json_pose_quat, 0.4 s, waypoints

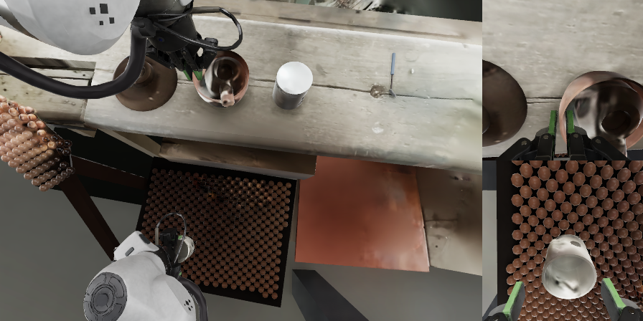R 238 169 99, -2 -2 -100, 100 8 -3, 91. L 650 95 366, 1 -8 -100, -4 -100 8, 15. Camera 384 -21 800, 19 3 -98, 4 -100 -2
{"right": {"position": [0.238, 0.169, 0.099], "rotation": [0.002, -0.676, -0.736, 0.016], "gripper": 0.091}, "left": {"position": [0.650, 0.095, 0.366], "rotation": [0.040, 0.999, -0.019, 0.006], "gripper": 0.015}}

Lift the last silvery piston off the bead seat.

{"right": {"position": [0.244, 0.174, 0.068], "rotation": [0.001, -0.676, -0.737, 0.004]}, "left": {"position": [0.646, 0.098, 0.451], "rotation": [0.038, 0.999, -0.019, -0.001], "gripper": 0.019}}
